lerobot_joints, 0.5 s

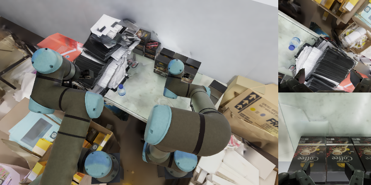R joints 72 -91 130 -163 -100 13, 530 -285 182, 48 -32 -82, 55 84 0, 70. L joints 74 -126 113 -103 -82 -14, 370 279 409, 46 2 -89, -1 100 2, 87. Camera -103 23 1041, 50 -3 -86, -6 -100 0
{"right_j1.pos": 72.4, "right_j2.pos": -90.6, "right_j3.pos": 129.7, "right_j4.pos": -163.4, "right_j5.pos": -99.6, "right_j6.pos": 13.4, "right_grip.pos": 80, "left_j1.pos": 73.5, "left_j2.pos": -126.4, "left_j3.pos": 112.7, "left_j4.pos": -102.8, "left_j5.pos": -82.0, "left_j6.pos": -14.0, "left_grip.pos": 100}

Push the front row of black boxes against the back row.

{"right_j1.pos": 71.6, "right_j2.pos": -69.7, "right_j3.pos": 133.4, "right_j4.pos": -188.0, "right_j5.pos": -99.1, "right_j6.pos": 12.7, "right_grip.pos": 80, "left_j1.pos": 73.5, "left_j2.pos": -126.4, "left_j3.pos": 112.7, "left_j4.pos": -102.8, "left_j5.pos": -82.0, "left_j6.pos": -14.0, "left_grip.pos": 100}
